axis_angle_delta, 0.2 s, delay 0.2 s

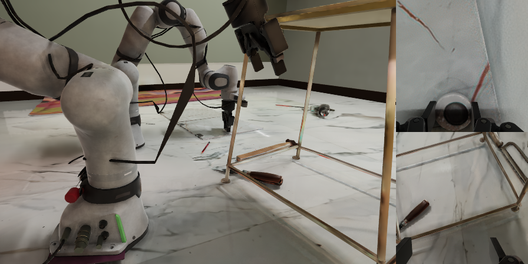R 352 -358 395, 47 2 -88, 0 -100 -3, 88. L 540 403 22, 0 1 -100, 1 -100 -1, 44. Camera 82 -837 431, 21 93 -31, 97 -22 0

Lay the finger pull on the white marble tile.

left position: 0.8 0.1 -0.1; rotation: -0.50 -0.01 -0.87 0.9; gripper: 0.4
